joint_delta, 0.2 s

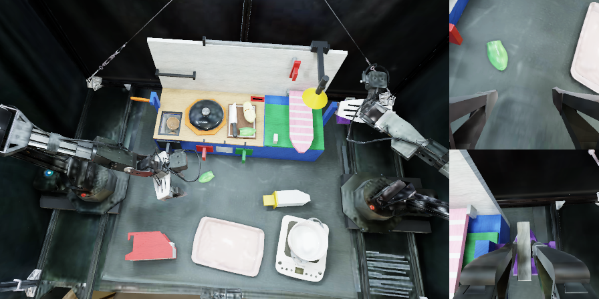R joints -51 -35 49 -32 46 59, 266 -351 204, 66 3 -75, -2 -100 -6, 14. L joints 3 -19 62 -13 11 -2, 7 171 81, -2 -58 -81, -95 -23 19, 61. Camera -230 26 990, 38 1 -93, 6 -100 1

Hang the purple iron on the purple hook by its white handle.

R503508515486481520486
